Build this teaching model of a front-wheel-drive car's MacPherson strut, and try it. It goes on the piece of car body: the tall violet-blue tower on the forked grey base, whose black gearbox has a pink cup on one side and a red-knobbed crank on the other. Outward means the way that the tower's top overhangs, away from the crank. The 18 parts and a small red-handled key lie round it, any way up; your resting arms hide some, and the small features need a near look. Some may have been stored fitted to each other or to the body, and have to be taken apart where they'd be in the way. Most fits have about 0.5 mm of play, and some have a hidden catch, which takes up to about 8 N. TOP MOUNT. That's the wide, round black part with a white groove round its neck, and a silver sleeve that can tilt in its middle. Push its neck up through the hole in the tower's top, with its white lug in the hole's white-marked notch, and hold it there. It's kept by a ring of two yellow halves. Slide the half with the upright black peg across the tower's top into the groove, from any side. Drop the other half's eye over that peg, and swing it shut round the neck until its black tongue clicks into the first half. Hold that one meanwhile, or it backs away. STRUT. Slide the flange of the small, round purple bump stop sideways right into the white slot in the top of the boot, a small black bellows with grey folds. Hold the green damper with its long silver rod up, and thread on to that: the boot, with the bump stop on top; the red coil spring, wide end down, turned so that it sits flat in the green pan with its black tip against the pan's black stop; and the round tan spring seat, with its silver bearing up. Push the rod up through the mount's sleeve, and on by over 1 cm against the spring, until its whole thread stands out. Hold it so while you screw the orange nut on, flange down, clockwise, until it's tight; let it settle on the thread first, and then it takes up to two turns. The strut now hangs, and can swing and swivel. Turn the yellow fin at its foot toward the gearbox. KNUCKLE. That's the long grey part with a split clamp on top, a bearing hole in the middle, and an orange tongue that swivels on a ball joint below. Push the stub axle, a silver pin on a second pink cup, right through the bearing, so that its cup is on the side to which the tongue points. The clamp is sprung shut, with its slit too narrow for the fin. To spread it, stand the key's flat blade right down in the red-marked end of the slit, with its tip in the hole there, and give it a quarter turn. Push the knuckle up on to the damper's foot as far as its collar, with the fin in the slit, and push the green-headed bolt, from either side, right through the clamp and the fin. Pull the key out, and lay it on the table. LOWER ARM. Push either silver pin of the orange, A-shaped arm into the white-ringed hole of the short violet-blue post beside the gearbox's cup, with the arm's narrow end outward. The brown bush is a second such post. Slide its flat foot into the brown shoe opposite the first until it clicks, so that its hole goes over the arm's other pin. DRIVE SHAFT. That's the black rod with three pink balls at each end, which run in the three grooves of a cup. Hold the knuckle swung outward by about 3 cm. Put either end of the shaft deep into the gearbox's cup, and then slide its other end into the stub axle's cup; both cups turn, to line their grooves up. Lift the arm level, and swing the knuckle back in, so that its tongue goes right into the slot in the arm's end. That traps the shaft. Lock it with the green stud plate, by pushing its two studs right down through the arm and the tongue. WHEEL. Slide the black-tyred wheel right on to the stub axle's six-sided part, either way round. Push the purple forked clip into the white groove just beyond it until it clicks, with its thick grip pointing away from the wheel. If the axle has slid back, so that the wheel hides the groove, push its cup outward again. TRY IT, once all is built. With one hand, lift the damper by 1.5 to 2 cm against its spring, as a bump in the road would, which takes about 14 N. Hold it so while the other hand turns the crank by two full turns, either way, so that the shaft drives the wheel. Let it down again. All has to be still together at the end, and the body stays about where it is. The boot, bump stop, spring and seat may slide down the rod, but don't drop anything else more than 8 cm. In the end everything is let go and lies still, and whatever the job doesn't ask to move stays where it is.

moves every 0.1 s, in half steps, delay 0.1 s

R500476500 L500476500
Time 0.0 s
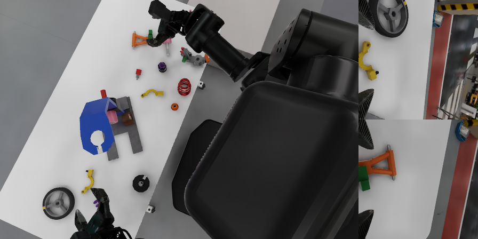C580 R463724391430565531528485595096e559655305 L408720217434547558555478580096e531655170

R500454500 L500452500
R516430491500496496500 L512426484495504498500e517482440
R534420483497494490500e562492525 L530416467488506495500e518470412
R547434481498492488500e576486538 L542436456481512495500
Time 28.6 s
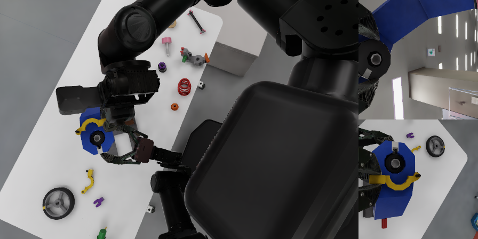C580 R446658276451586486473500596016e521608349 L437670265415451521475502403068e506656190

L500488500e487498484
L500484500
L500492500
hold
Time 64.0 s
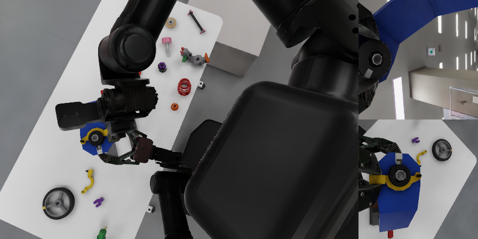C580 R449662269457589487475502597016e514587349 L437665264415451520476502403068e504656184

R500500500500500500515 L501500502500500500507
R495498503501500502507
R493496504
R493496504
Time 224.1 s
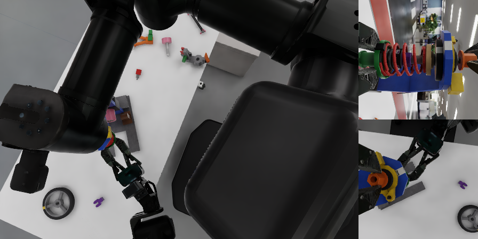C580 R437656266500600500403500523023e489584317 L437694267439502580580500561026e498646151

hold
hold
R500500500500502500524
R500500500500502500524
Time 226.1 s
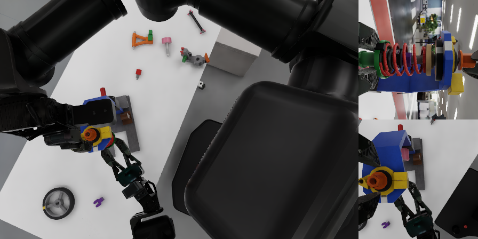C580 R438656267500600501522501403045e490581318 L436694267439502579579500561026e498646151

R498500492497474499495
R500498491497494499495
R500500496500500500495
R501500497500500500495
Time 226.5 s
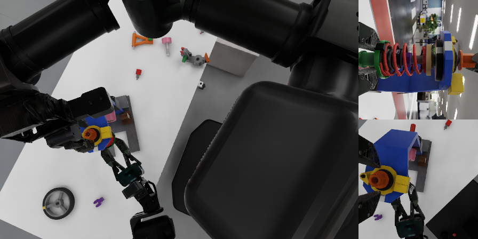C580 R437656266500600500538500408042e487582312 L436694267439502579579500561026e498646151

R501500497500500500495
R502500499500500500495
R500500500500500500495
R500500500500500500495
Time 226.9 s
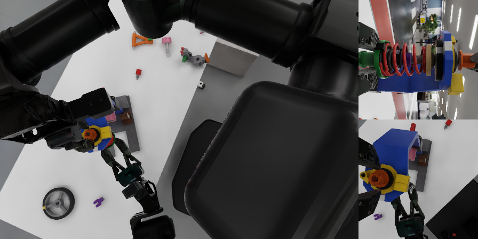C580 R437656266500600500539500408036e487582312 L436694267439502579579500561026e498646151

R498500501500500500495
R500500500500500500495
R500500500500500500495
R500500500500500500495
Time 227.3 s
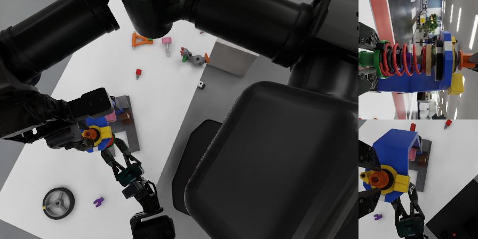C580 R437656266500600500539500408031e487582312 L436694267439502579579500561025e498646151

R500500500500500500495
R500500500500500500495
hold
hold
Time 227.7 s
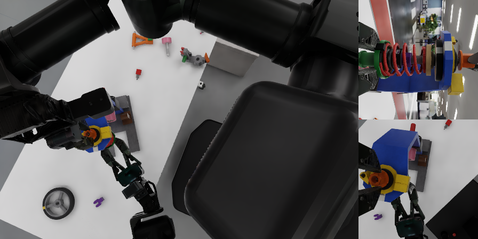C580 R437656266500600500539500408025e487582312 L436694267439502579579500561025e498646151

hold
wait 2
R500500500500500500495
R500500500500500500495
R500500500500500500495
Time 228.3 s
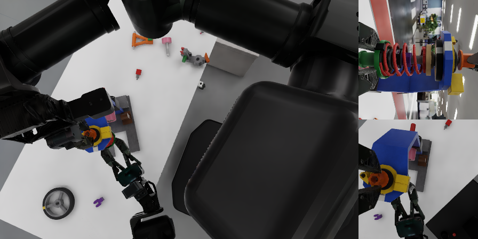C580 R437656266500600500539500408022e487582312 L436694267439502579579500561025e498646151

R500500500500500500495
R500500500500500500495
R500500500500500500495
R500500500500500500508
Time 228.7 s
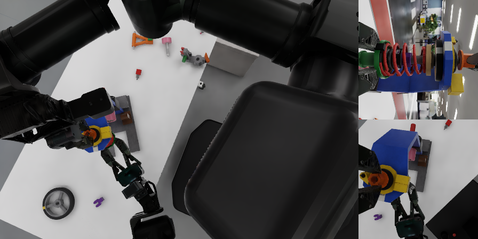C580 R437656266500600500539500408021e487582312 L436694267439502579579500561025e498646151

hold
R500500500500510500500
R500500500500520500500
R503500501500530500500
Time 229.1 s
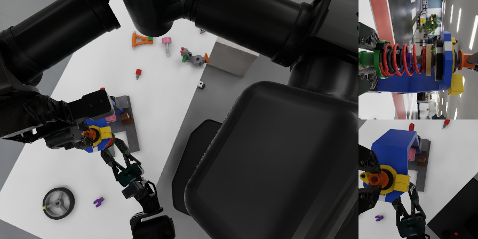C580 R437656266500600500534500406021e488582313 L436694267439502579579499561025e498646151

R503500501500536500500
R504500503500538500500
R504500503500538500500
R503500501500536500500
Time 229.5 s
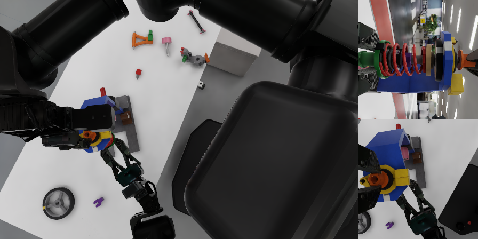C580 R437656266500600500507500400021e491582320 L436694266439502579579499561025e498646151

R503500501500536500500
R503500501500538500500
R503500501499538498500
R503500501499538498500
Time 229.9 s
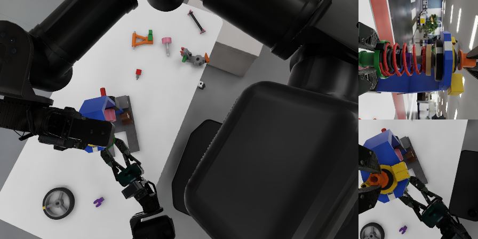C580 R437656266500600500479500402021e493582325 L436694266439502579579499561025e498646151

R503500501500538500500
R503500501500538500500
R503500501500538500500
R503500501500538500500
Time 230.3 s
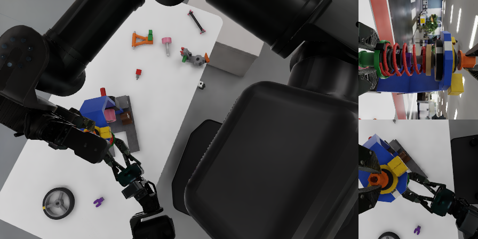C580 R437656266500600500451500413021e495582328 L436694266439502579579499561025e498646151

R503500501500538500500
R503500501500538500500
R503500501500538500500
R503500501500538500500
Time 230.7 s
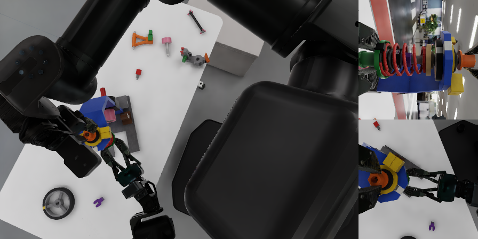C580 R437656266500600500428500430021e495583329 L436694267439502579579500561025e498646151

R503500501500538500500e496492493
R502500499500538500500e494490490
R502500499502538499500
R502500499502538499500
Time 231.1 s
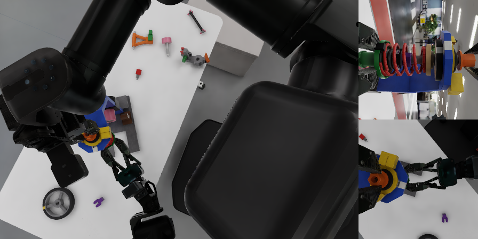C580 R437656266500600500411500454021e495582328 L436694267439502579579500561025e498646151

R502500499500538500500
R502500499500538500500
R502500499499538498500
R502500499499538498500
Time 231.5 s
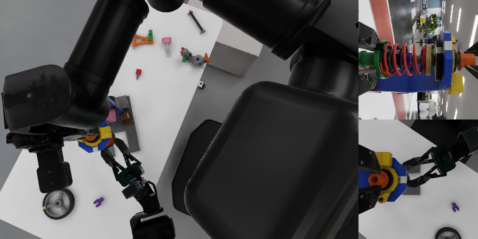C580 R437656266500600500402500481021e493583325 L436694267439502579579500561025e498646151

R502500499500538500500
R499500498500540500500
R499500498499540498500
R499500498499532498500
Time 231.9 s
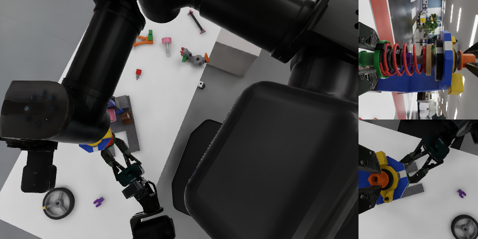C580 R437656267500600500400500510021e491584320 L437694267439502580580500561025e498646151

R499500498500526500500
R499500498500514500500
hold
hold
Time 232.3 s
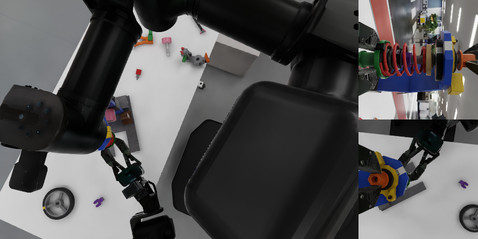C580 R437656267501600500403500524021e489585317 L436694267439502580580500561025e498646151

hold
R501500497498500501525
R501500497498500501525
R500500500500480500519
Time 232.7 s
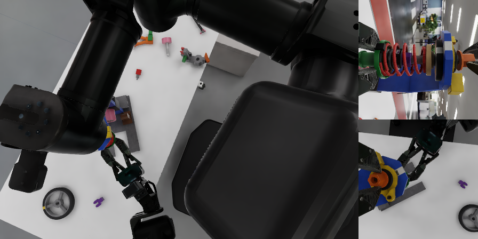C580 R437656266500600500403501524032e489585317 L436694267439502579580500561025e498646151

R498500501500460500508
R500500504501440502500
R501500506501426502500
R502500508502422499500
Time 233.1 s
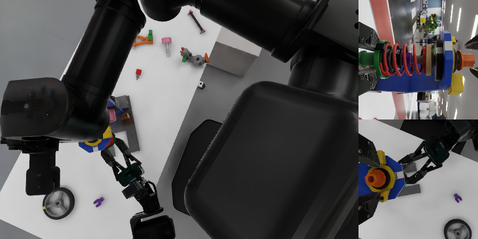C580 R436656265500600499401500489046e492584322 L436694267439502579579500561025e498646151

R500498509502422499500
R499498510501422502500
R497500511501424502500
R498500508500424500500
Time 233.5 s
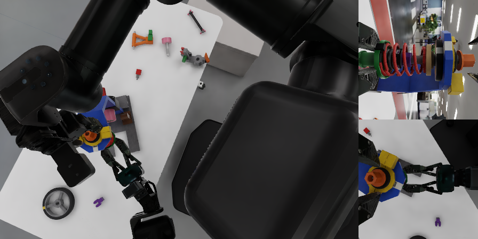C580 R437656265500600500425500434046e495581328 L436694267439502579579500561025e498646151

R498500508500424500500
R495500507501424502500
R497500502501422502500
R497500499500422500500
